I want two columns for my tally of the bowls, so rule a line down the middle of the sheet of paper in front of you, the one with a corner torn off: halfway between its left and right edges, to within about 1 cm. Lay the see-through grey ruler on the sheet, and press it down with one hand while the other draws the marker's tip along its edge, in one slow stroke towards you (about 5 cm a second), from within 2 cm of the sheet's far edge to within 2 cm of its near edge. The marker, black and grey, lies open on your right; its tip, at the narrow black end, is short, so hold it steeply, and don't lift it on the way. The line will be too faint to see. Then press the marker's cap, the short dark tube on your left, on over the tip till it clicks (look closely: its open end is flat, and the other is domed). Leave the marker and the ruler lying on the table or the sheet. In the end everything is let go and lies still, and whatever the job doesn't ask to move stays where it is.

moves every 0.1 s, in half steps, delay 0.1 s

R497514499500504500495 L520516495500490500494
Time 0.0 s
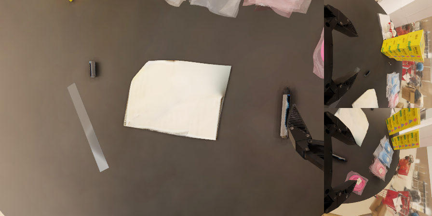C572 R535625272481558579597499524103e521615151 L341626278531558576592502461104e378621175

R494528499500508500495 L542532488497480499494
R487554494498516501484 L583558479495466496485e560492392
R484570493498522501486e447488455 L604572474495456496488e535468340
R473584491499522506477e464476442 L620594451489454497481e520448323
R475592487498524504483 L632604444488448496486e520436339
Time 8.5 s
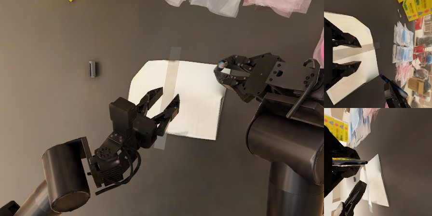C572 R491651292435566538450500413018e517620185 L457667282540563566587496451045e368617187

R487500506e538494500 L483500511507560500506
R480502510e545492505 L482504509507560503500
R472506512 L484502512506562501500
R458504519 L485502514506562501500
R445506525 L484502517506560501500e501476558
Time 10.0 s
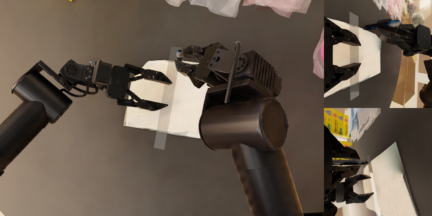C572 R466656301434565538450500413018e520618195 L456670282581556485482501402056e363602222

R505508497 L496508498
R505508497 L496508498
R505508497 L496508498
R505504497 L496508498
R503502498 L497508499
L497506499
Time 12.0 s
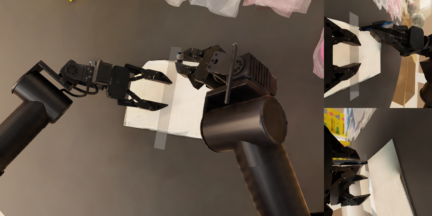C572 R465660301435565538450500413018e523617196 L456670282581557485482501402057e363602222

R494504475 L496506498
R493504474 L496506498
R495504473 L496506498
R495504473 L496506498
R495504473 L496506498
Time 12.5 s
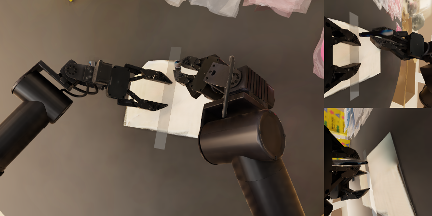C572 R464660296435565538450500414018e523618190 L456670282581557485482501402057e363602222

R495504473 L496506498
R495504473 L496506498
R495504473 L496506498
R495504473e512500481 L496506498
R494504471e513498480 L496506498
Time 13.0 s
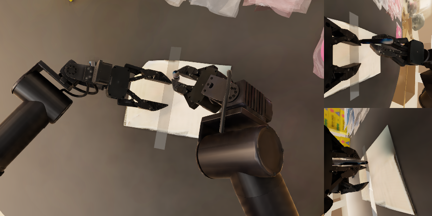C572 R463660290435565538450500414018e524619186 L456670282581557485482501402057e363602222

R495504470 L496506498
R494504471 L496506498
R494504471 L496506498
R495504473 L496506498
R495504473 L496506498
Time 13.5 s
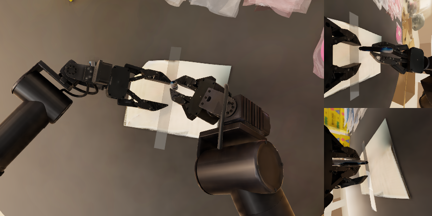C572 R462660284435565538450500413018e526619180 L456670282581557485482501402057e363602222

R495504473 L496506498
R495504470 L496506498
R495504470 L496506498
R495504473 L496506498
R496504474 L496506498
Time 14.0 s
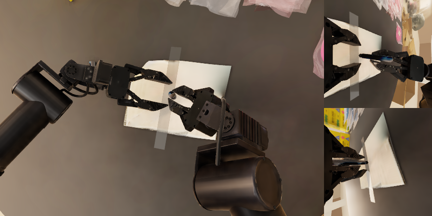C572 R461660278435565538450500413018e526619175 L456670282581557485482501402057e363602222

R495504473 L496506498
R497504472 L496506498
R495504470 L496506498
R495506473 L496506498
R495506473 L496506498
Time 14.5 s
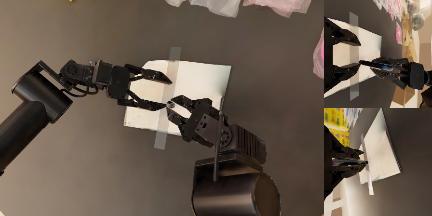C572 R460660272435565538450500414018e526618169 L456670282581557485482501402057e363602222

R495504470 L496506498
R495504470 L496506498
R494506471 L496506498
R495506473 L496506498
R495504470 L496506498
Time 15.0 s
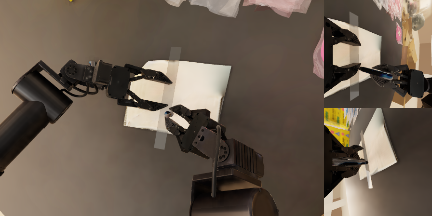C572 R459660267435565538450500414018e527618164 L456670282581557485482501402057e363602222

R495504470 L496506498
R495506470e512492481 L496506498
R494504471e512492481 L496506498
R495506470 L496506498
R495506470 L496506498
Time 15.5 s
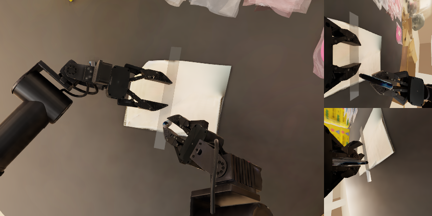C572 R458660260435565538450501414018e528616159 L456670282581557485482501402057e363602222

R495504470 L496506498
R497504480 L496506498
R498506489 L496506498
R501498494 L496506498
R502490496 L496506498
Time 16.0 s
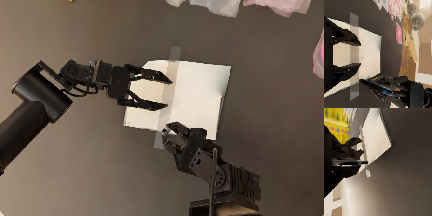C572 R457660256435565538450500414018e529615155 L456670282581557485482501402057e363602222

R508476497 L496506498
R509466499 L496506498
R507476503 L496506498
R504492502 L496506498
L496506498
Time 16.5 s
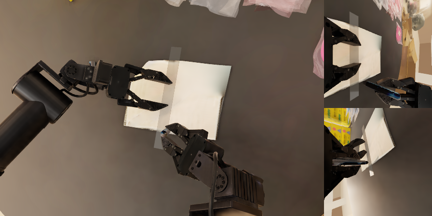C572 R458656255434566538450500413018e530614156 L456670282581557485482501402057e363602222

L496506498
L496506498
L496506498
L496506498
L496506498
L496506498
L496506498
L496506498
L496506498
L496506498
R506498501509490492490 L496490498499500503496
R512496504517480485490 L494474499
R519494505530466472490 L483452506499488503490
R529492508541454463490 L473436517499474506491
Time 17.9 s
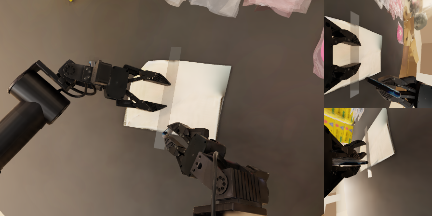C572 R460655256436568537460512409018e537612158 L454668281580559486484499401054e360601221

R532494506544446461490 L456452520498464508493
R535494507546446460490 L452474521499458510500
R537496507546446457490e577444533 L447488517497456511500
R536496506546446457490 L450490514497456511500e468502452
R537496507545446458490 L449492517497456511500e479508454
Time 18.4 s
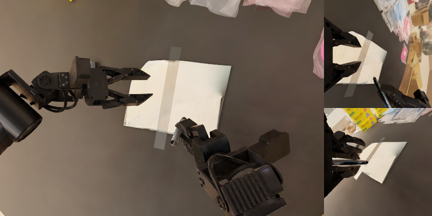C572 R468652257444573538517555418018e558599166 L442662287573567514521497402046e346597212

R539496509545446458490 L455490514496456509500
R538494512546446457490 L451490516496456509500
R537494510545446458490 L453488520495456508500
R537492510546446460490 L453490520493456507500
R540492511546448460490 L458488519494456506500
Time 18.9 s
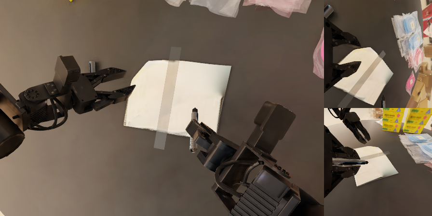C572 R476650259451576544567564463018e571584175 L429663292555575536557498418046e344599204

R537494507545448458490e525448513 L459488521493454504500e550548478
R536492508545446458490e520450509 L459490521490454504500e565554483
R530492510545444463490 L463488523491454501500
R528496511544444465490 L462486526491454501500
R520504513540438473490 L461490524490454499500
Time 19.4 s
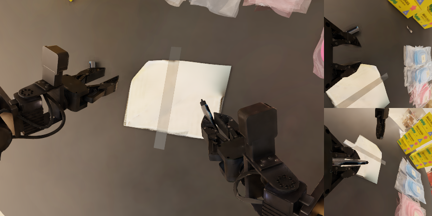C572 R486648262454570554588531535018e577570179 L413663297527583548588499452046e358610201

R513512518537434480490 L464488525492454498500
R506520532532432487490 L461490524490452499500
R493526535525428494490 L454490528488452500500
R485528544518428503490 L452496529490454499500
R477528550512430509490 L459500528492456498500
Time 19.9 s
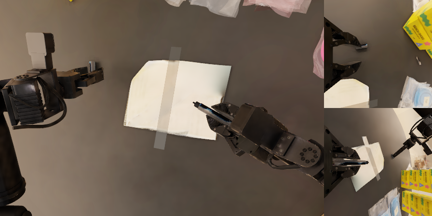C572 R485653266430563534546503589018e576573182 L400663301502589546600501493046e376616205

R477520547508448509490 L480512517493470497500
R480512540505466509490e446568553 L500524512498486497500e477496500
R490504525505484504490e467536527 L498514508e462496495
R493498516 L487508498
R499496506 L497496502
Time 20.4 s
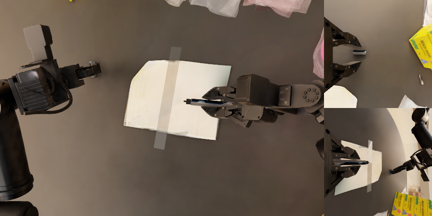C572 R481658273419558510512500599018e565591192 L395667304495591541599501511046e379616207

R498498504 L500494504
R498498504 L499494506
R498496501 L500494504
R498498501 L500494504
L499496503
